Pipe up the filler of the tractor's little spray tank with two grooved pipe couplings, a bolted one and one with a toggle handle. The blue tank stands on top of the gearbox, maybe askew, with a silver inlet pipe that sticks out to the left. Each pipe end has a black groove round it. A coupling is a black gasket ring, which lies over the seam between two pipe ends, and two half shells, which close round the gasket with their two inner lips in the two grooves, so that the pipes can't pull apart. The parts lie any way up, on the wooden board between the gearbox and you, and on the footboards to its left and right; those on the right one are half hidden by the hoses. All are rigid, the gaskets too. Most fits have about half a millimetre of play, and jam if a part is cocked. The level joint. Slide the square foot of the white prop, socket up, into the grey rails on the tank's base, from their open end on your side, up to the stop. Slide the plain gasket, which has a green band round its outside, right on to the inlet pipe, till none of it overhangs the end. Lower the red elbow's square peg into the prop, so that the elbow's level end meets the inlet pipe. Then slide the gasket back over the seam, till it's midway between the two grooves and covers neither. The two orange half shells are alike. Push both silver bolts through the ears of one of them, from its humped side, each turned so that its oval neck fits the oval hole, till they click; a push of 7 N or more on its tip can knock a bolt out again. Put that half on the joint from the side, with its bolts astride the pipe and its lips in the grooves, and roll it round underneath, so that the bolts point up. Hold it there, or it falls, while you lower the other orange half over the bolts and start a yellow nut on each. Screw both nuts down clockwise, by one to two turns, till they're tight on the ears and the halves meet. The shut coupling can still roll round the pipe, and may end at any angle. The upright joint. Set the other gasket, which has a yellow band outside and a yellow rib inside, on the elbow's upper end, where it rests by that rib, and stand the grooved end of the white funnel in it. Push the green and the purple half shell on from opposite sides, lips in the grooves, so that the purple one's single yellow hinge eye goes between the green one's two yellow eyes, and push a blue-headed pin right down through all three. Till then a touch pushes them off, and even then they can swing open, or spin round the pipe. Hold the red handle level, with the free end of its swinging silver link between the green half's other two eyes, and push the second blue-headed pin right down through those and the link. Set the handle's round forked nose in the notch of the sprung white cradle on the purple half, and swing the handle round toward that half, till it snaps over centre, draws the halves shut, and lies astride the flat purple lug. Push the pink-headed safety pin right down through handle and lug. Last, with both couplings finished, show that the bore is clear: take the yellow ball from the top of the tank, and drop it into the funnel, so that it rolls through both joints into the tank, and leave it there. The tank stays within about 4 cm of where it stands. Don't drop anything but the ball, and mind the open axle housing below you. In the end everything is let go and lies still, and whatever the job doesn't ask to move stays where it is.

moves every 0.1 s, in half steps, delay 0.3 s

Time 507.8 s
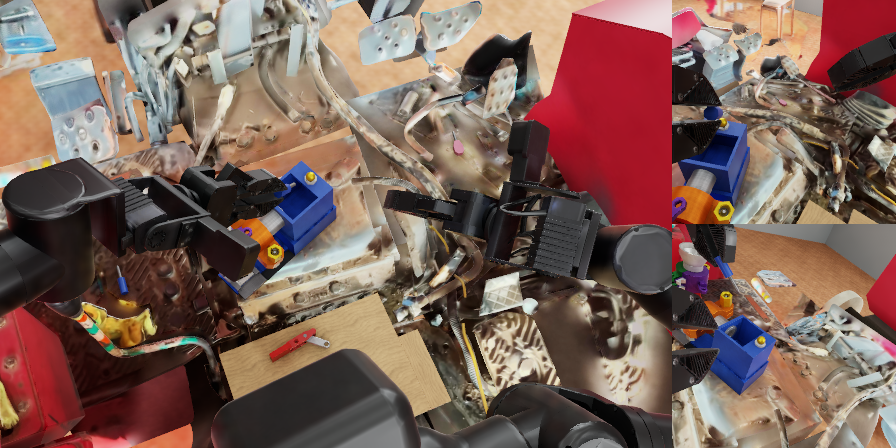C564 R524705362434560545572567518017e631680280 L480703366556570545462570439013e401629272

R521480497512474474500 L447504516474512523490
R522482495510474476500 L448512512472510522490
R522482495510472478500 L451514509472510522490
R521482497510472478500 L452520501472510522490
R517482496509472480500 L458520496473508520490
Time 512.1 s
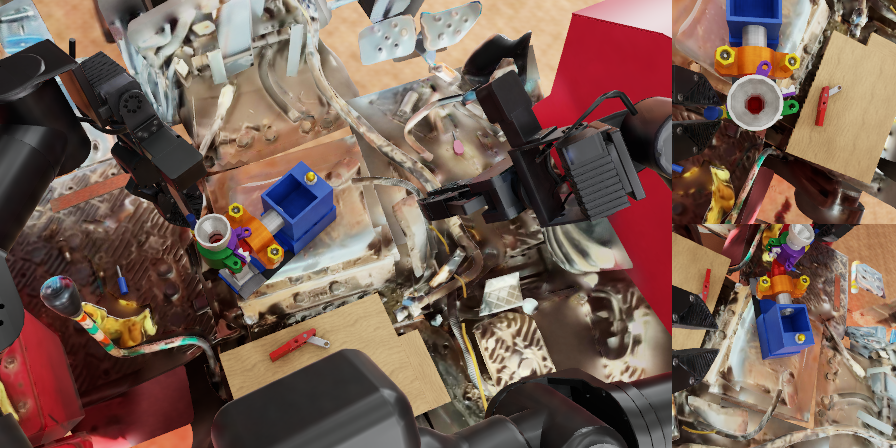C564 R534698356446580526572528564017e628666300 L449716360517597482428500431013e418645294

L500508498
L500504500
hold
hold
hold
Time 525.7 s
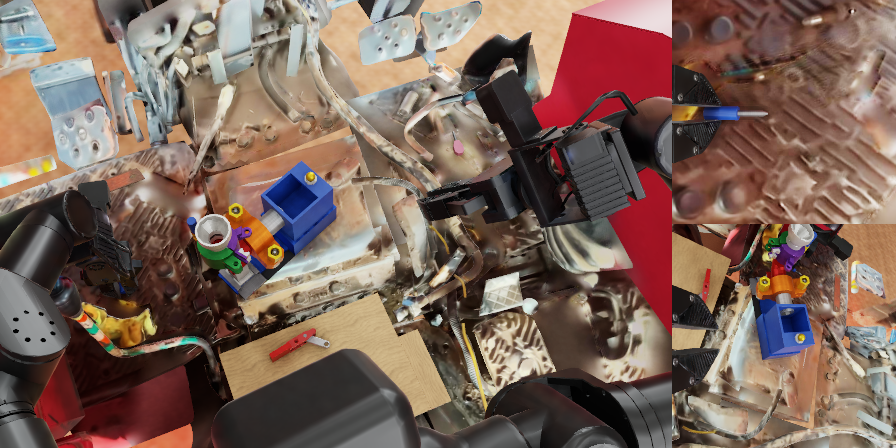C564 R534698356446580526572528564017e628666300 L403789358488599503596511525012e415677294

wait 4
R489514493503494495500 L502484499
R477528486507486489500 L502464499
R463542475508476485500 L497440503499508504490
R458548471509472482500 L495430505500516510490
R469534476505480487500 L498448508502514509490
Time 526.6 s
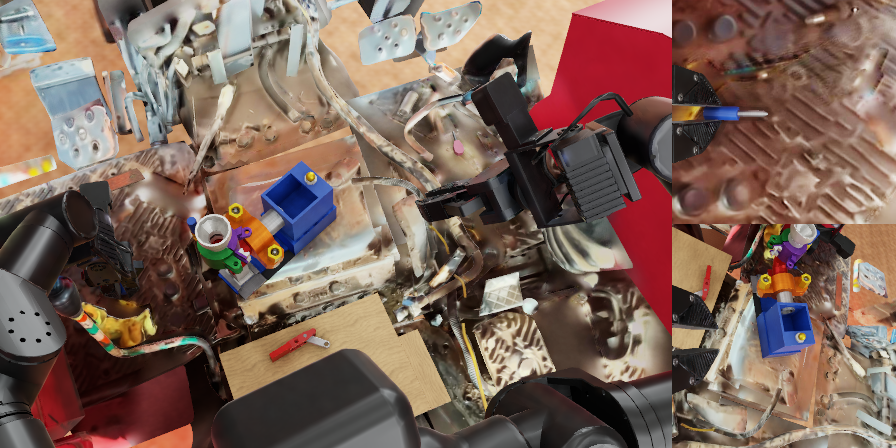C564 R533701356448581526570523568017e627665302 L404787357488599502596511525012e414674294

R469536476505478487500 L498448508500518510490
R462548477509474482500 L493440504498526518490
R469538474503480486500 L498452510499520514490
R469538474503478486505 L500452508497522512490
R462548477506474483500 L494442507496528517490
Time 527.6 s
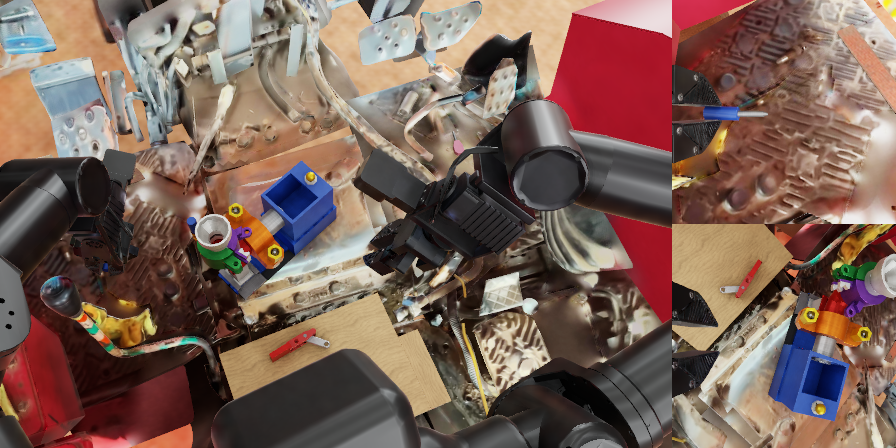C564 R516720346461590518541499591022e614653321 L402762359469595505594532489012e414656294

R463548475504472484500 L496448509494528515490
R473538475501478488500 L499456512497522512490
R471538476501478488500 L500456510497520512490
R462546478501472486500 L496450509494528515490
R473538477498478489500 L500458510495522511490
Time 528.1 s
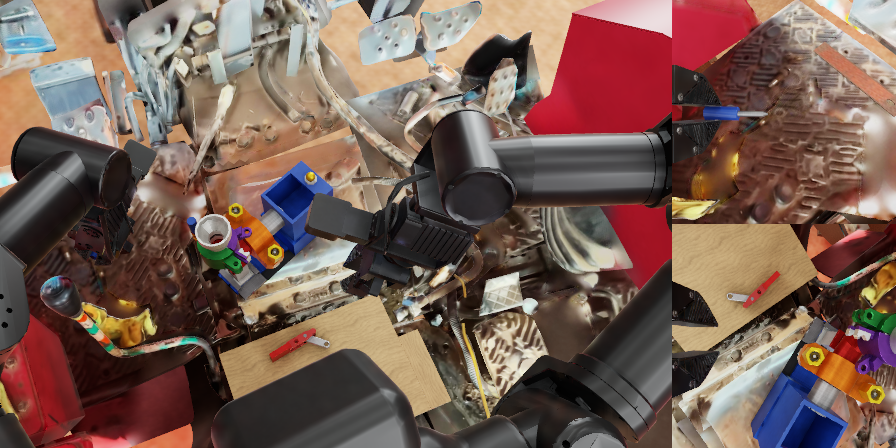C564 R507730340469594513519493598022e600648332 L402750361459591509585542468012e417649294

R474538479500480490500 L502458511495520511490
R464546477501472486500 L497452512494528515490
R473538477499478487500 L500462508495522511490
R472538479498478489500 L499462506495520511490
R464546477499472487500 L496454509494528515490
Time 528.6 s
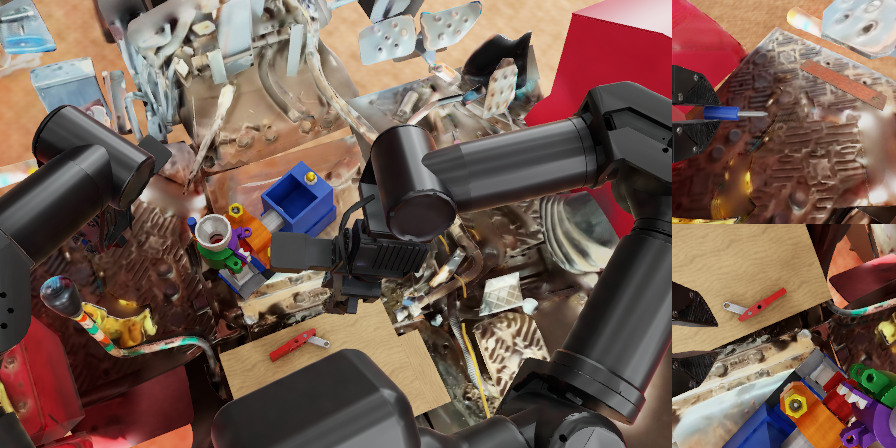C564 R499740336476597509496490599022e585647341 L401740363452586515571548448012e419642294

R473536477498480489500 L500462508497522512490
R472538479498478489500 L501462506495522511490
R464548477499470487500 L496454507492528515490
R473536477498478491500 L498462508497520514490
R475536477496478491500 L498462508497520514490
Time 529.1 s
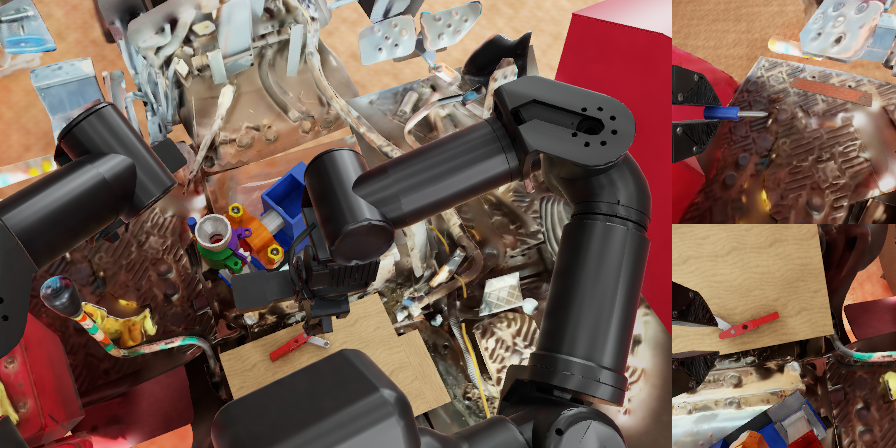C564 R491749331484599505475491596022e566649346 L401732365447583520554551433012e421634292

R464546479497472487500 L498458508494528515490
R475538477496480491500 L499464506497520512490e496478485
R481530483498484493500 L497460505497522514490e494478482
R477532486498480493500 L501458506494530517490
R483522486497486495500 L501450504493532519490
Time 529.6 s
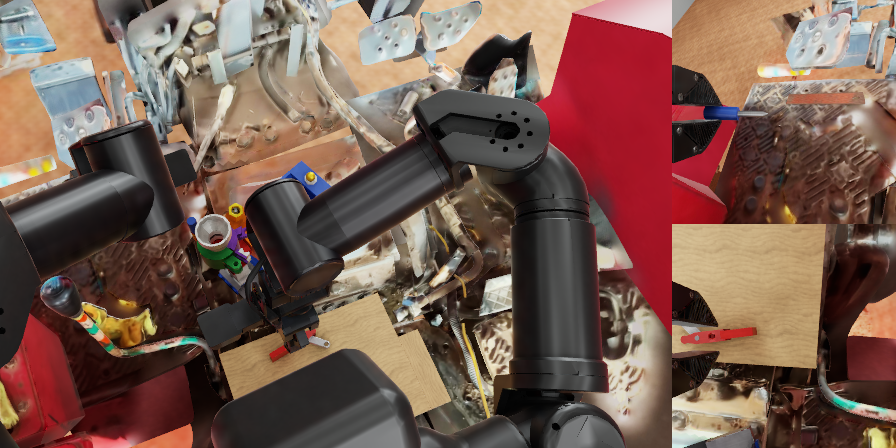C564 R483758326492600500453496588022e550652346 L401722367443577529533553422012e423626288

R498510493 L499446506493532521490
L500444508495534521490e500462467
L499444506497532522490e494466466
L500452500495530521490
L501450502495532521490
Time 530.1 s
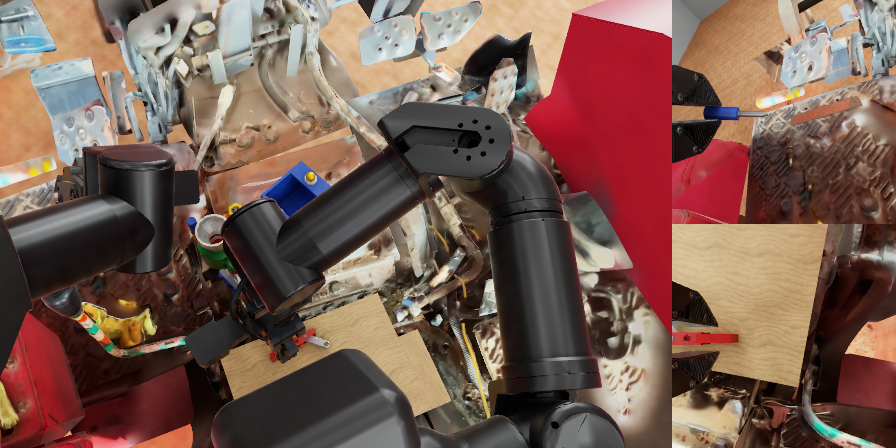C564 R480762324495600498446499584022e543653346 L402711369441569542499551414012e424617282

L501446504496532524490e499466461
L500446502498530524490e493472459
Re503512503 L502454499499530522490
Re503514503 L502452499501530523490
L502448500502530525490
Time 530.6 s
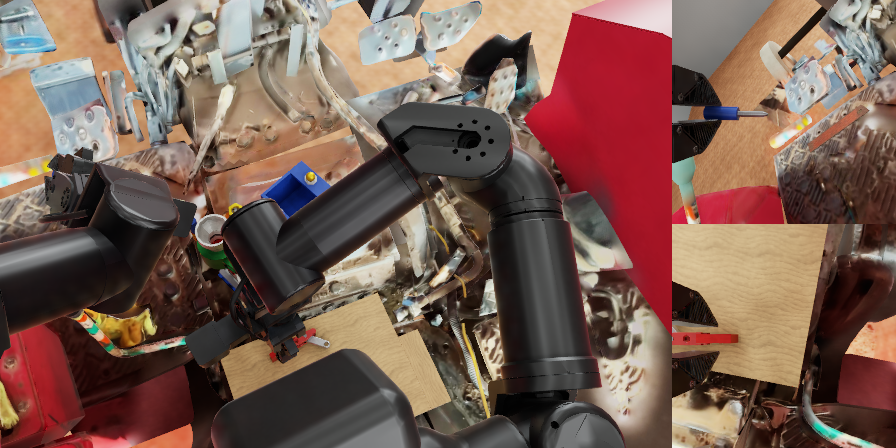C564 R480762324495600498446499584022e543654346 L403699371443560556464544417012e425609273

L502450499502530525490e496476458
L503450497502530525490e490480456
L501456494503528523490
L501456494504528526490
L499458494506524524490
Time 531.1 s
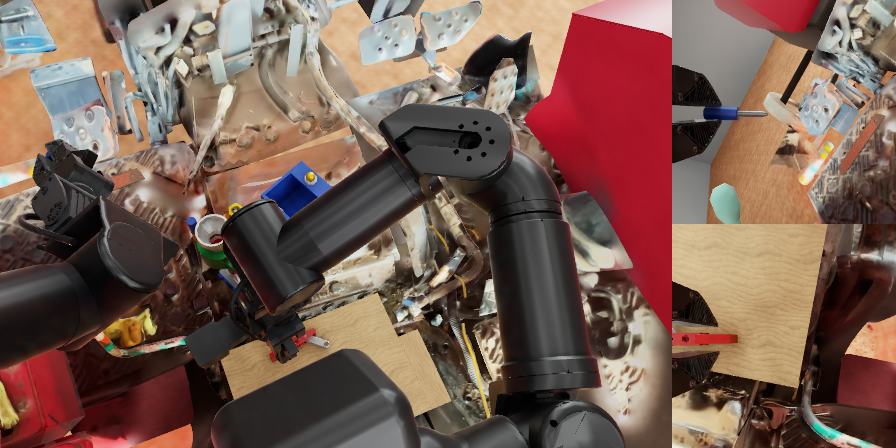C564 R480763324495600498446499584022e543655346 L406688371450548572434533433012e426602264

L498472493504514515490e487496476
L499478494503512513490e478500480
L499482496503512511490
L497482495505512514490
L499482496505510512490
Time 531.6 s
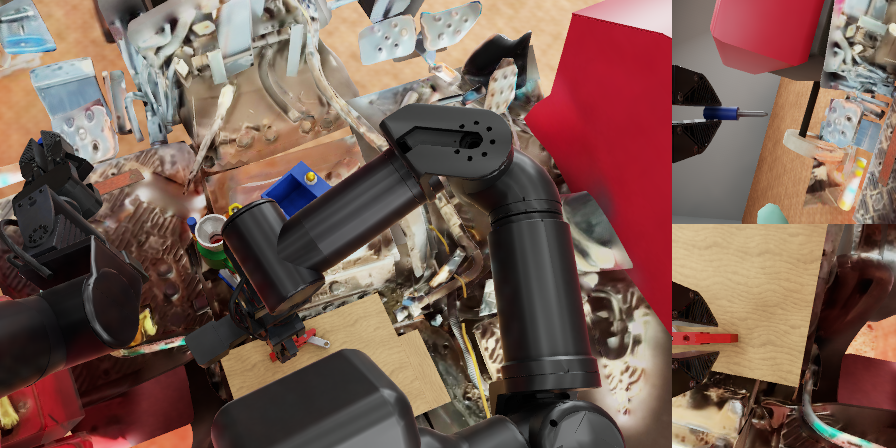C564 R480763324495600498446499584022e543655346 L407680371458537583417521449012e426599257

L499490496502506509490e480504487
L499488498502506509490e475506486
L495490495502508507490
L498490493504508509490
L497488497502506507490
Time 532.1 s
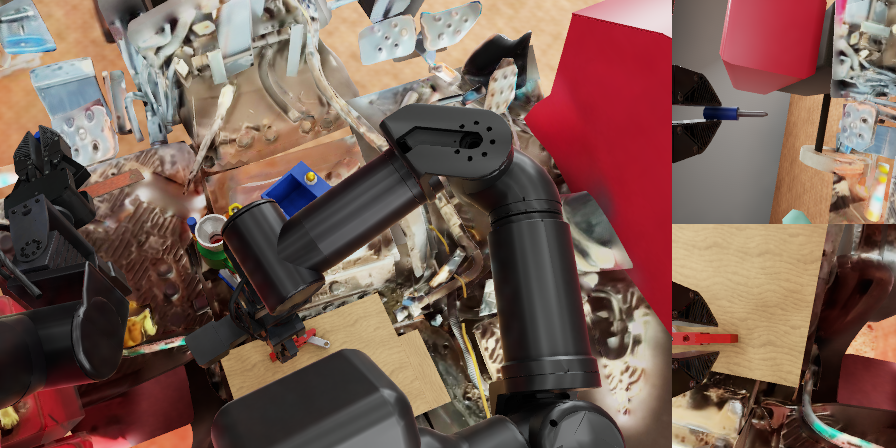C564 R480763324495600498446499584022e543655346 L408676370463530588411514457012e424599254

Le489502493
L498494500e487504495
L498496500
hold
hold
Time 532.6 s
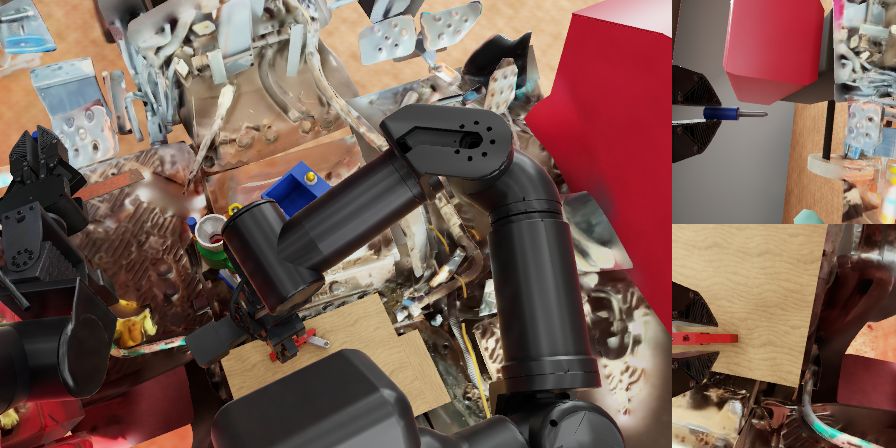C564 R480763324495600498446499584022e544655346 L407675369465528590408511461012e423599252

R502510500
R502522500
R500528500
R498526501
R498522500
R500518500
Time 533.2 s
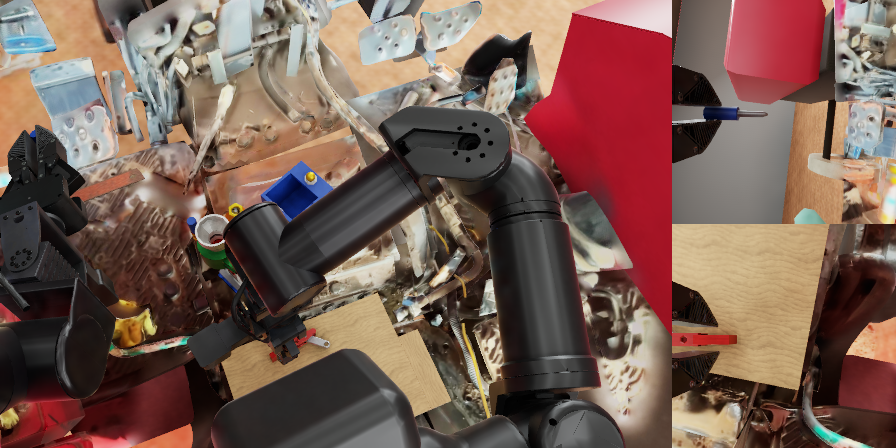C564 R480766324495600498445499584022e543657346 L407675369465527590408511461012e422599252

R498514501
R497514503e504520501
R498512501e506520501
R499510496
R498510501
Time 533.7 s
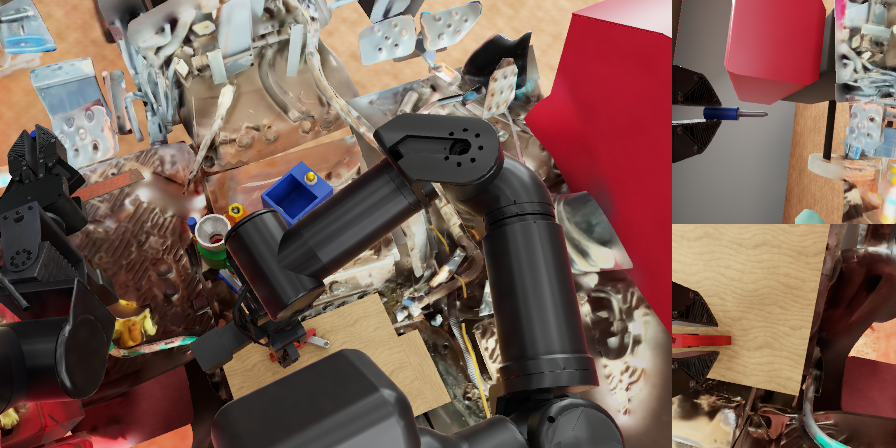C564 R480770324495600499445498584022e543660346 L407674369465527590408511461012e422599252

R497506503500502502479
R500504502498502500478
R500502502500500500486
R500502502500500500491
R500502502500500500491
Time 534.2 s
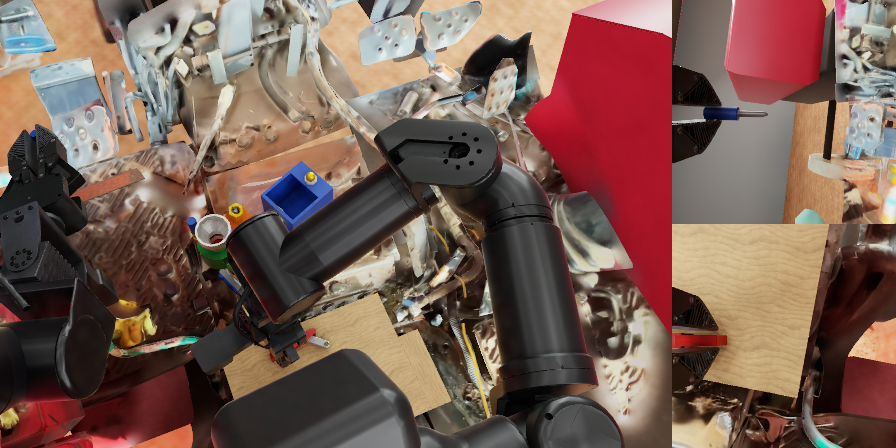C564 R480771324495600497446499584010e543663346 L407674369465527590408511461012e422599252

R500500502500500500491
hold
hold
hold
hold
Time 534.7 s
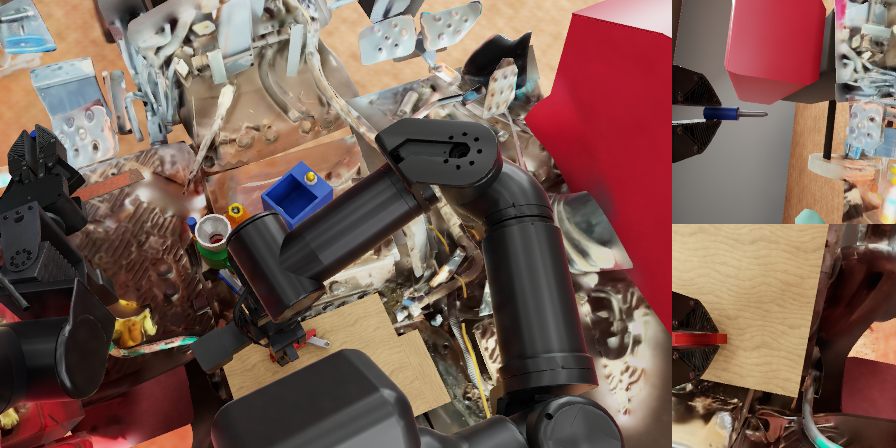C564 R479772324495600497446500584010e544662347 L407674369465527590408511461012e422599252

R500482502
R500464502
R498456501503490505491
R498462501504480509491
R500478498504472509491
R504492499505466512491
R509496498507464512491
R513498499508466510491
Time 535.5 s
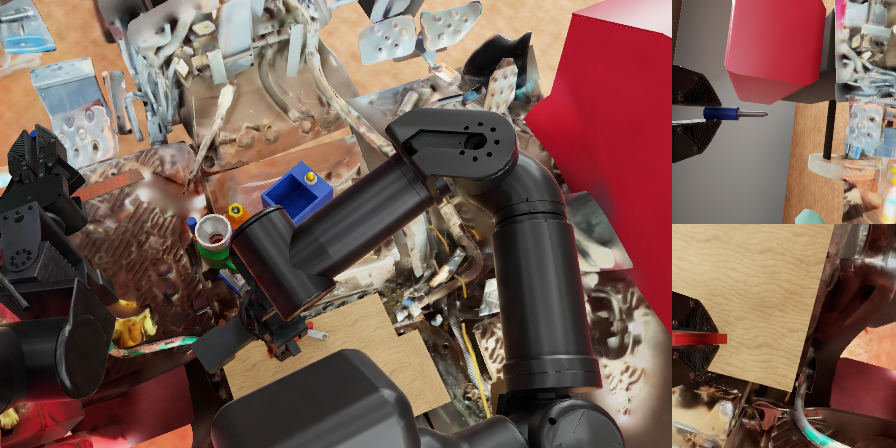C564 R479764324490600499436495577010e547656347 L407674369465527590408511461012e422599252

R509498498508466510491
R511498498510464511491
R513498499510464511491
R515498499510466511491
R514498501510466509491
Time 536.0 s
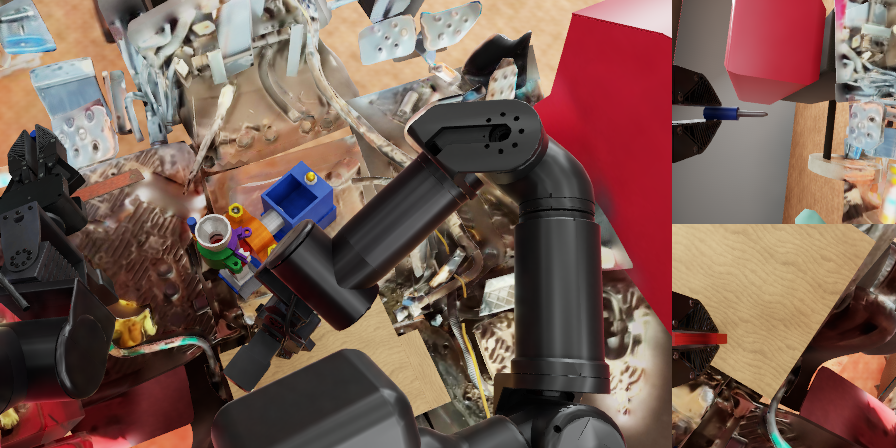C564 R479764324478598501416481551010e554650346 L407674369465527590408511461012e422599252

R512498501512466509491
R514496503514468510491e524482495
R514496501512468509491e522482495
R515496499512466509491
R514496503516466510491
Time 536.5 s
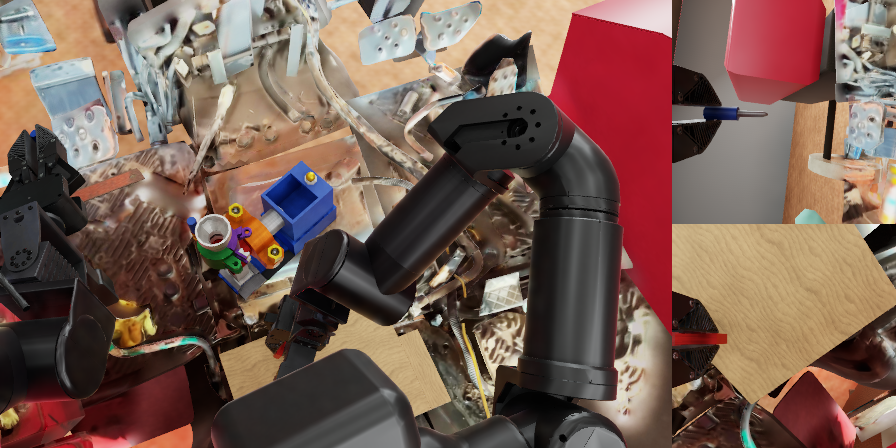C564 R480763325468595504407468519010e559644345 L407674369465527590408511461012e422599252

R516496504517468508491
R514496501515468508491
R513494505517468508491
R515494506519468507491
R516494504519468507491
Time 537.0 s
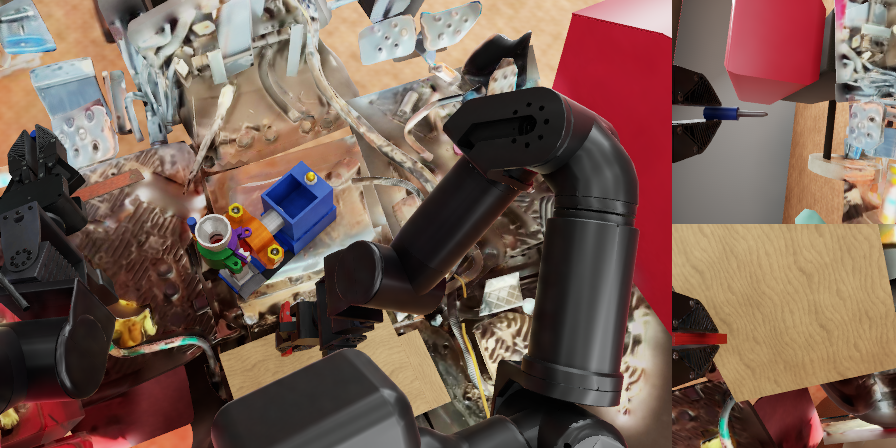C564 R483762325458591504410459485010e562638343 L407674369465527590408511461012e422599252

R516494504519468507491e502480490
R519494507519468507491e504480491
R517492506519470507491
R518492509519470505491
R517490508519468505491
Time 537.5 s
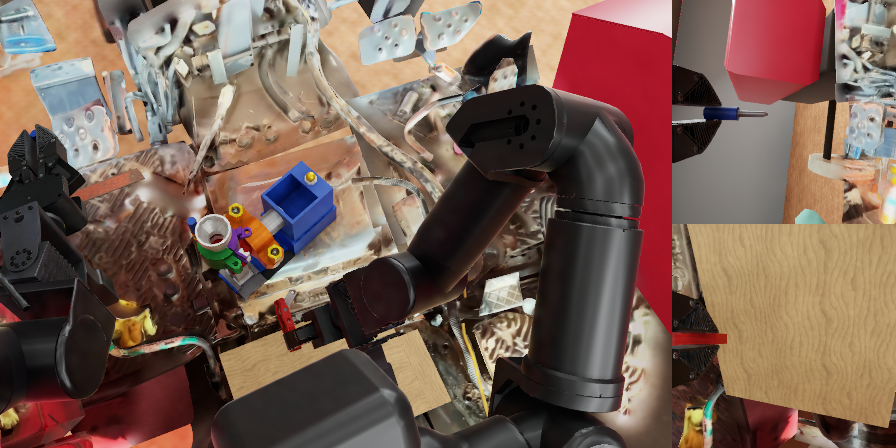C564 R486760326449586506423458451010e561632341 L407674369465527590408511461012e422599252

R518490511521470505491
R518490511523470506491
R518490509522470503491
R520488513522472501491e510486492
R517484514522472501491e518486492
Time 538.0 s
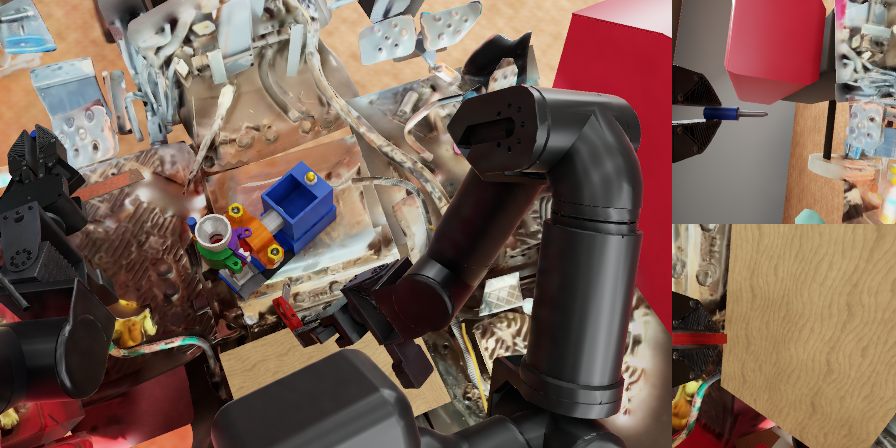C564 R490758329443582506444467424010e559626338 L407674369465527590408511461012e422599252

R516484520524472502491
R515482524524472502491
R517482525525472500491
R516478527525470498491e516476483
R514478526526470496491e521474480
